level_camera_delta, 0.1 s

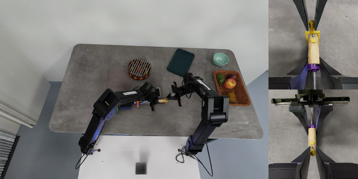R 247 908 446, -57 82 -3, -5 0 100, 10. L 187 953 442, 71 70 7, 5 5 -100, 20. Camera 979, 2 87 49, 100 -2 0

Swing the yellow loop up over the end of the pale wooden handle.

R492502500501500496496 L500500500500500500480
